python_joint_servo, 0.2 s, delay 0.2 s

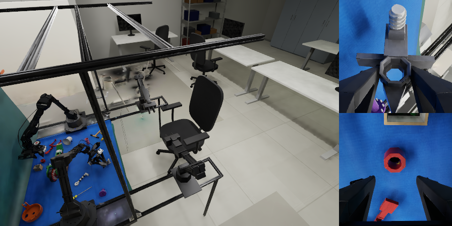R joints -38 21 9 -1 59 -30, 265 -136 68, 1 1 -100, 99 -15 1, 44. L joints -10 34 5 -41 83 25, -194 133 63, -57 56 -60, -69 7 72, 30. Camera -346 1033 1182, -32 -70 -63, -91 42 0
right.servo_j([-0.663, 0.361, 0.155, -0.010, 1.022, -0.525])
right.gripper.move(0.044)
left.servo_j([-0.167, 0.586, 0.079, -0.717, 1.446, 0.430])
left.gripper.move(0.030)

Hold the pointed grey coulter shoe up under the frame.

left.servo_j([-0.167, 0.604, 0.093, -0.717, 1.423, 0.452])
left.gripper.move(0.000)
